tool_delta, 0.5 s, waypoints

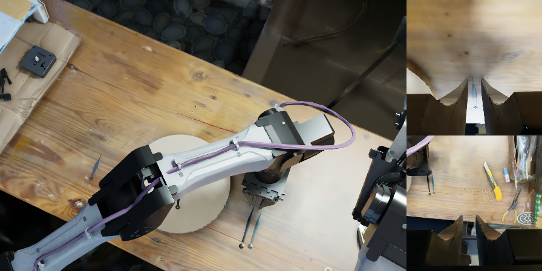R 236 790 191, 15 88 45, 94 1 -34, 16. L 104 1098 275, -2 100 -2, 94 1 -34, 16. Camera 1111, 0 94 35, 100 0 0

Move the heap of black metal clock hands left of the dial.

R500500500500500500501 L496487442494506497509
